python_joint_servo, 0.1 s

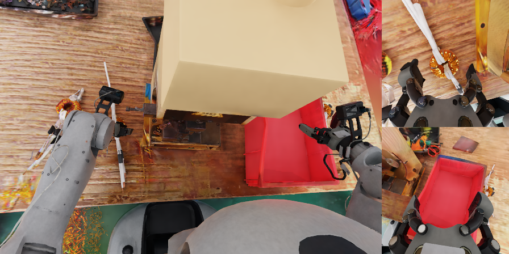R joints -109 -79 125 -134 -52 -28 63, 348 -352 251, 78 19 -60, 24 -97 0, 121. L joints 80 -59 -70 -93 55 0 -63, 385 259 34, 29 -16 -94, -30 -95 7, 104. Camera 151 196 880, 26 -22 -94, -6 -97 22
right.servo_j([-1.902, -1.381, 2.184, -2.336, -0.900, -0.494, 1.097])
right.gripper.move(0.121)
left.servo_j([1.401, -1.037, -1.223, -1.622, 0.961, -0.004, -1.098])
left.gripper.move(0.104)

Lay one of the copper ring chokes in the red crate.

left.servo_j([1.397, -1.044, -1.215, -1.600, 0.970, -0.010, -1.079])
